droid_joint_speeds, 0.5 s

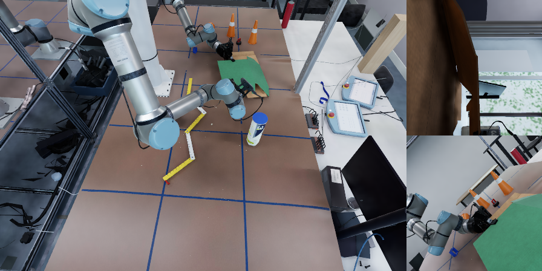R joints 48 -65 89 -158 229 -106, 521 -161 184, -7 98 -19, 74 -8 -67, 0. L joints -29 -110 -82 -25 -284 70, 546 184 75, 57 -82 0, 0 0 100, 4. Camera 421 -1128 995, -4 57 -82, 100 7 0

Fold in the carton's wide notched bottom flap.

[0.00, 0.00, 0.00, 0.00, 0.00, 0.00, 1.00, -0.26, 0.20, -0.67, 0.69, 0.55, -0.86, 1.00]
